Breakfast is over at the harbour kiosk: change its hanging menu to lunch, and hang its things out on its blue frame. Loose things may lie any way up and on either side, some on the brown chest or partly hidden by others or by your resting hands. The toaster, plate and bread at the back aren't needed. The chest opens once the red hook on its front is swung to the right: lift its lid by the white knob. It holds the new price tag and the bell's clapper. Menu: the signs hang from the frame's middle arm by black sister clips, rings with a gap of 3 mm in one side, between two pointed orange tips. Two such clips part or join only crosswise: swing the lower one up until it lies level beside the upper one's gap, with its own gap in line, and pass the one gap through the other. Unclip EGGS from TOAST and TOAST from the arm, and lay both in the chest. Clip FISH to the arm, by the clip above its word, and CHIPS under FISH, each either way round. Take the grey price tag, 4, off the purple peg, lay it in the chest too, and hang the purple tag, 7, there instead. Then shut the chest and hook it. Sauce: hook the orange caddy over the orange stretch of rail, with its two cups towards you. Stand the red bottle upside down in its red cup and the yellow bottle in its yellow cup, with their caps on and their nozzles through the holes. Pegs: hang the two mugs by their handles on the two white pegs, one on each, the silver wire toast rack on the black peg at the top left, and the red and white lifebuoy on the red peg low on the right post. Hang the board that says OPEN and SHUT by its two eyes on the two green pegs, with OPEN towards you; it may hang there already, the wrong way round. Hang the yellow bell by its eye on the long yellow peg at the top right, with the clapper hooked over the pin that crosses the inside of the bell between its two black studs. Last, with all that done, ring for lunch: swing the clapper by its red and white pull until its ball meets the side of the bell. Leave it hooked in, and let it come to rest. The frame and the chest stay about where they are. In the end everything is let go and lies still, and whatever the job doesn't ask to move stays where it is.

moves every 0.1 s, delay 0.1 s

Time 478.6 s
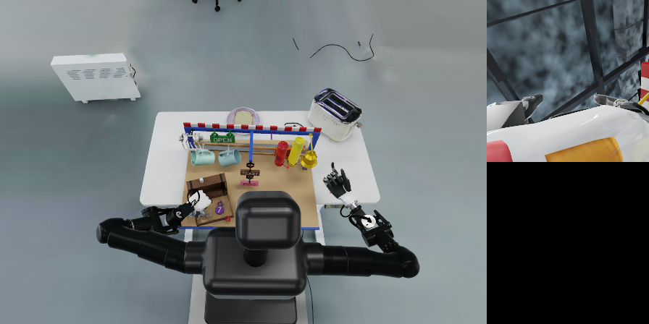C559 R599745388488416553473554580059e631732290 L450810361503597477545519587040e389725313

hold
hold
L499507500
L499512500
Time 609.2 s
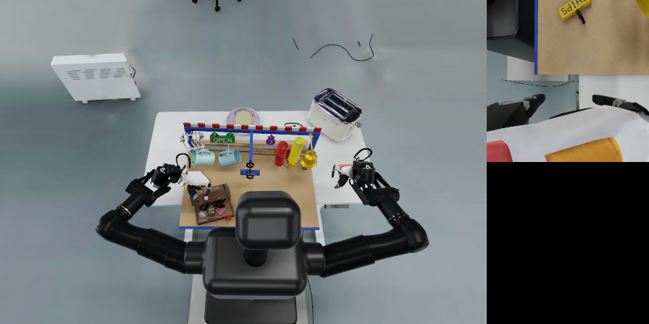C559 R601771384462590479500523597054e626703305 L454781364523575438561538569043e390719316

L505521471497504496500
L505524473497504497500
L505525475497503498500
L504526478
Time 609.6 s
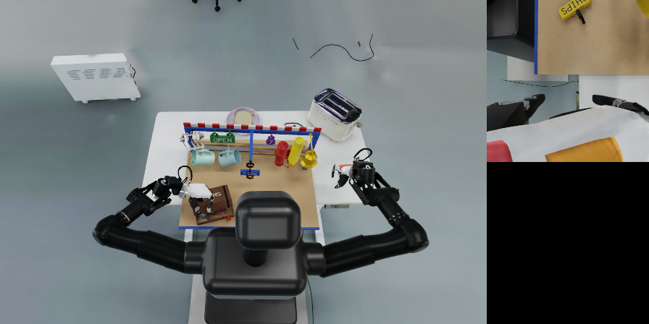C559 R601771384462590479500523597055e626703305 L456790354523572435567537565043e389720312

L503524482
L503518487
L503515491
L502514493
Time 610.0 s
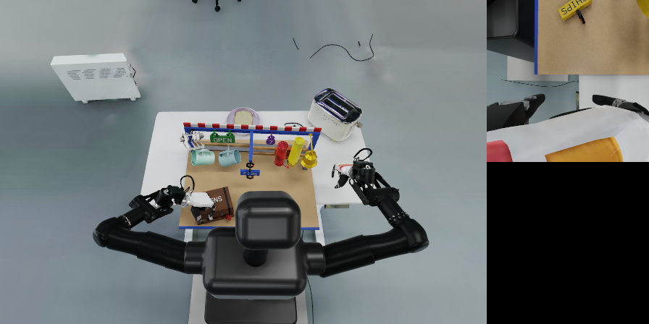C559 R601771384462590479500523597055e626703305 L457797349523572434567538564043e388722311

L501512494
L501510495
L501508496
L501505498
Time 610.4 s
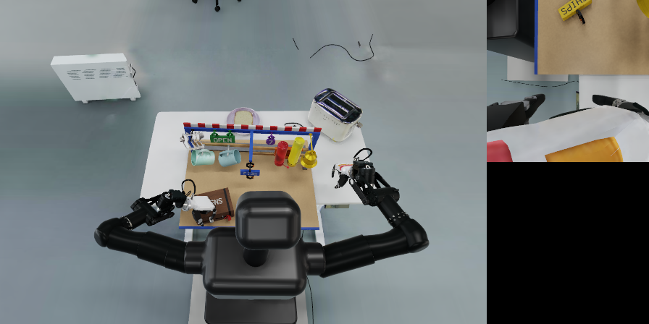C559 R601771384462590479500523597055e626703305 L458802346523571434567538564043e388724312

L501505498501500501500
L500506498
L501507497501501500500
L501507498
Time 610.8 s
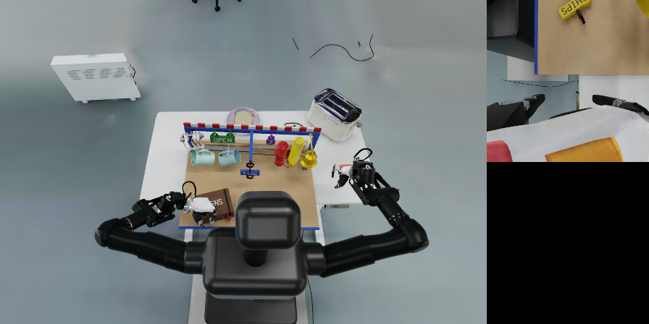C559 R601771384462590479500523597055e626703305 L458804346522573435567537564043e388725312

L500504499
L499503498
L499503498
L499503498
